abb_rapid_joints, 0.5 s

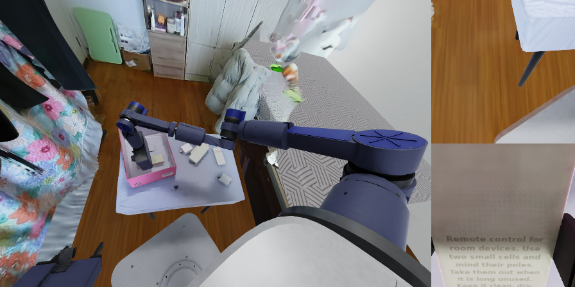R joints -18 92 36 -54 32 96 -34, 567 -129 34, -4 -14 -99, 97 -24 0, 48. L joints 73 77 -32 -125 16 75 -27, 345 160 116, 54 -34 -77, -53 -85 1, 82. Base. Head -40 62. Camera 205 -47 745, 31 -51 -80, -59 -76 25
T_ROB_R: MoveAbsJ [-18.4,92.1,35.5,-53.8,32.3,95.7,-33.7], vmax, fine, tool0;
T_ROB_R: g_MoveTo 47.6;
T_ROB_L: MoveAbsJ [73.2,76.8,-32.0,-124.8,15.7,74.9,-27.0], vmax, fine, tool0;
T_ROB_L: g_MoveTo 82.0;
Set_base [0.0,0.0,0.0];
Set_head [-40.0,61.9];

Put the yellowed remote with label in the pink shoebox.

T_ROB_R: MoveAbsJ [-18.9,92.6,35.4,-52.1,31.7,94.1,-34.5], vmax, fine, tool0;
T_ROB_R: g_MoveTo 61.3;
